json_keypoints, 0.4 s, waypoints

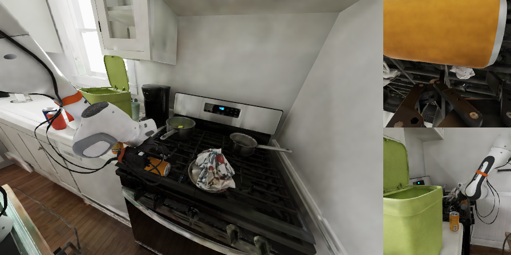R 498 -275 49, 60 -17 -78, -2 98 -22, 70. Camera 139 -589 438, 82 37 -44, 46 -88 10
{"arm": {"points": [426.3, -254.9, 142.7, 499.1, -318.4, 58.7, 497.6, -231.1, 39.0]}}

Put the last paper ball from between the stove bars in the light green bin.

{"arm": {"points": [443.1, -261.5, 124.2, 515.9, -322.2, 39.3, 514.9, -239.3, 21.5]}}
